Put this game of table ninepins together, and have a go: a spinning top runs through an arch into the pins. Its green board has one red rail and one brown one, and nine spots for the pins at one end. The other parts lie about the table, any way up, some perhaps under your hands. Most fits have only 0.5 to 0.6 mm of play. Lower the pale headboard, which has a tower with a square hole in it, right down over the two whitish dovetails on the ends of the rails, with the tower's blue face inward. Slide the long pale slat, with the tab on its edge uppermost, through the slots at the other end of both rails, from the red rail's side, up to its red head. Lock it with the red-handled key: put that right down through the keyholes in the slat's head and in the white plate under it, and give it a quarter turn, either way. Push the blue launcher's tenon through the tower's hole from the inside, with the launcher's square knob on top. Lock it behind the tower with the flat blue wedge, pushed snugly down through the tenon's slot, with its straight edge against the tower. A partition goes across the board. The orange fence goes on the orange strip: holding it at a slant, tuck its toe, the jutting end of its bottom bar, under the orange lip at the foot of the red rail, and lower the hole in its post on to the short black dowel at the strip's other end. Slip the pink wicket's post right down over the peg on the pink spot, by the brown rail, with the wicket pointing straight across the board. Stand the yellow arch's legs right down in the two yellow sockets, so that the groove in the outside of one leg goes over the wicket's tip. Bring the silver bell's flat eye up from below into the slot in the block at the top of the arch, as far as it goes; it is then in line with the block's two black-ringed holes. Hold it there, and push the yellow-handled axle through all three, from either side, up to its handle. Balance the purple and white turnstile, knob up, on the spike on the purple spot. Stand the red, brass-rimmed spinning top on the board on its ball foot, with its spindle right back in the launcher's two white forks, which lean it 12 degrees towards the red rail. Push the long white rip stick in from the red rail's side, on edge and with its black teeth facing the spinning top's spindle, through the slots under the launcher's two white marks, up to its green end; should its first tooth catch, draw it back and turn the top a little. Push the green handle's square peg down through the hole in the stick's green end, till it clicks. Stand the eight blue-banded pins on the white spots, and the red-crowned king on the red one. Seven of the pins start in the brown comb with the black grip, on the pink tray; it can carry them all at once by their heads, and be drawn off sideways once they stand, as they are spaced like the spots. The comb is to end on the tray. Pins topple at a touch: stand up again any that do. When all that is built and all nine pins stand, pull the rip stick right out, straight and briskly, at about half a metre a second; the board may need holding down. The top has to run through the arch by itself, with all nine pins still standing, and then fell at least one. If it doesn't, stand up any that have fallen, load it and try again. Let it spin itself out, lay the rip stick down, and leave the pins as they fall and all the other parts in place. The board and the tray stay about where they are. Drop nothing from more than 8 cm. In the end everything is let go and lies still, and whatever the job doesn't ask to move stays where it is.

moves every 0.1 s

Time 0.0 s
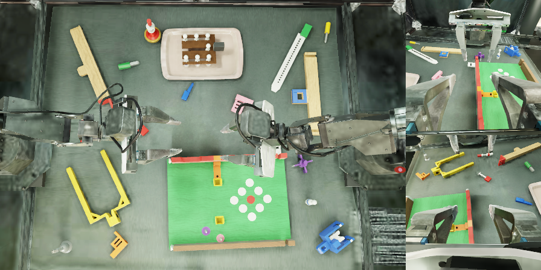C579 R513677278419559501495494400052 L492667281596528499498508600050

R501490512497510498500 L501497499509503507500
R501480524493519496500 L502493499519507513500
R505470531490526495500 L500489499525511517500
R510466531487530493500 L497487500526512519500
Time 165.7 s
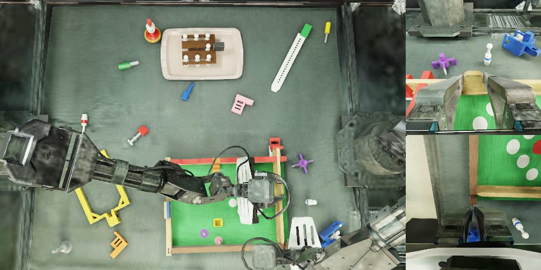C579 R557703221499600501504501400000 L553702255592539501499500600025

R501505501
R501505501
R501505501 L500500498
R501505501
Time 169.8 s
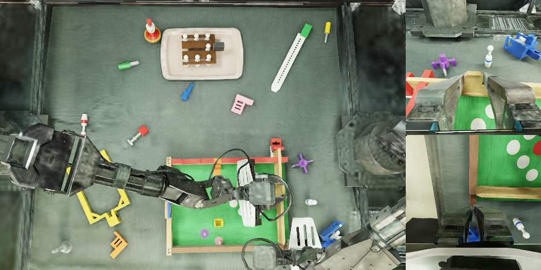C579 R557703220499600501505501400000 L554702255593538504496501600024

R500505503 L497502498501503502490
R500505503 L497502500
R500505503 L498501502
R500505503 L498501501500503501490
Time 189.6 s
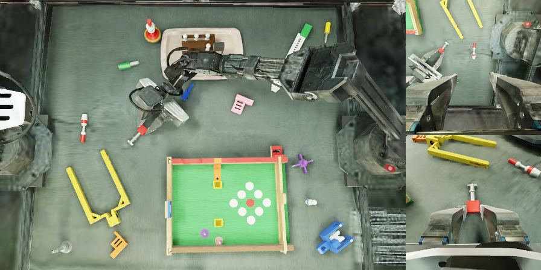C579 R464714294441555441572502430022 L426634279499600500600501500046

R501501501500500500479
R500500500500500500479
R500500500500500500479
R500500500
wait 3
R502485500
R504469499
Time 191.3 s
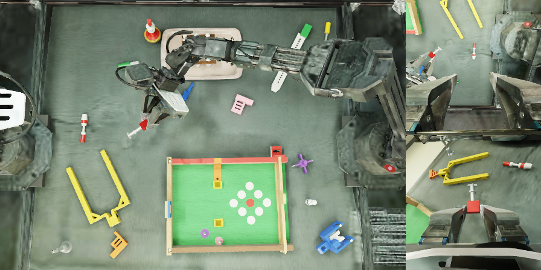C579 R468694293444557440549464421022 L426634279499600500600501500046

R509477500489511488490
R509478500489511488490
R509478499490511488490
R509479498490511488490
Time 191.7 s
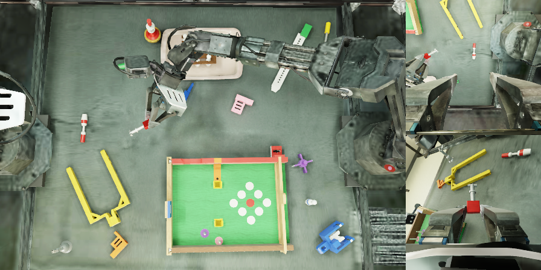C579 R471689293446558439530445422022 L426634279499600500600501500046

R508478499490511488490
R507478499490511489490
R508483499490511487490
R508488500489512486490
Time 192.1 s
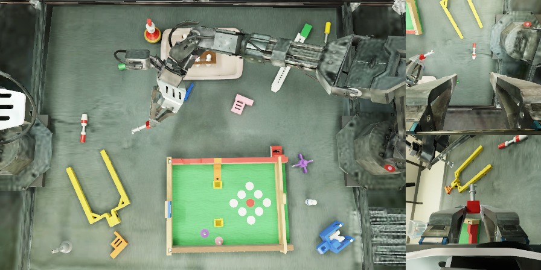C579 R473685292448559439510433426022 L426634279499600500600501500046

R506492501493508491490
R503493502498503497490
R502494502
R501492501
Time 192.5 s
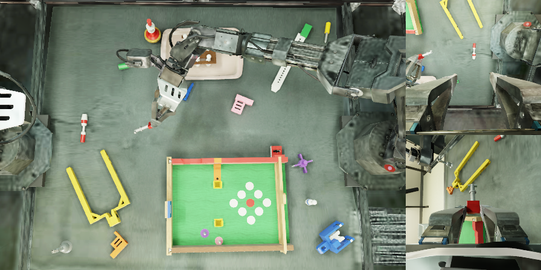C579 R475685292450561438499428430022 L426634279499600500600501500046

R500492502
R500493502
R500493501
R500496501
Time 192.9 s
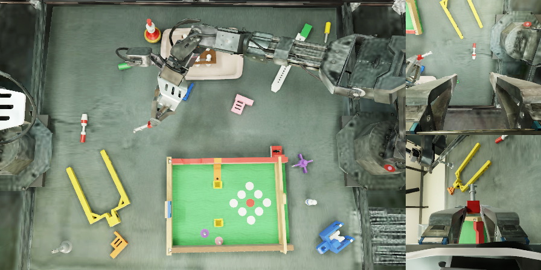C579 R475683292449560438500429430022 L426634279499600500600501500046

hold
hold
hold
R512498498498503494490
R523498496495506488490
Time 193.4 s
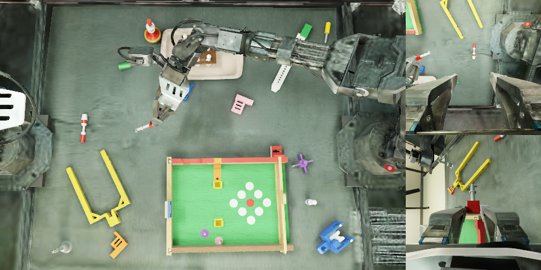C579 R477682292450562439495427431022 L426634279499600500600501500046

R531496496493507484490
R534497495493508483490
R536499494493509482490
R537500493493508481490
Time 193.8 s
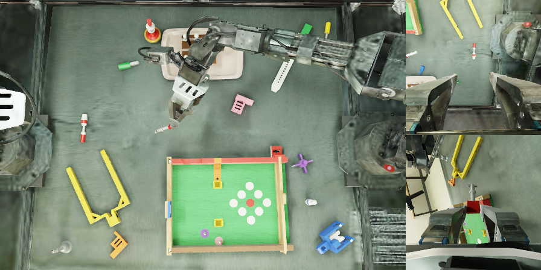C579 R488680290458566438471426440022 L426634279499600500600501500046

R537501493494508481490
R537502493494509481490
R538503492494510480490
R538504493495510480490
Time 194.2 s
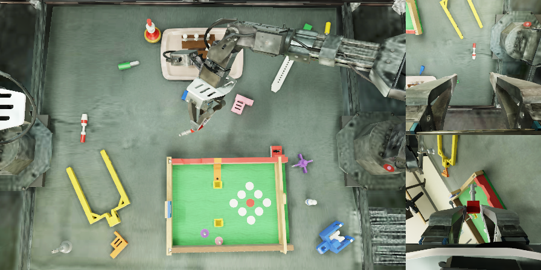C579 R501679288466571438447431450021 L426634279499600500600501500046

R539505493495510480490
R539506493496510480490
R540506493496510481490
R540507492496510480490
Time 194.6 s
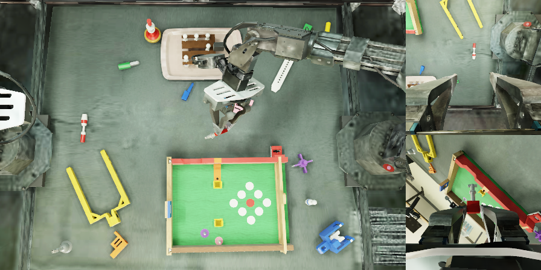C579 R515679285475575439426444462021 L426634279499600500600501500046

R540509493496511480490
R540510492497510480490
R540511492497511480490
R541511492498511479490
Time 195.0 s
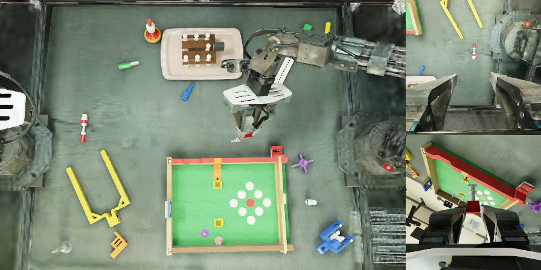C579 R529680283484578440411463475021 L426634279499600500600501500046

R541513492498511479490
R541514492498511479490
R541516492498511479490
R538516493499510480490
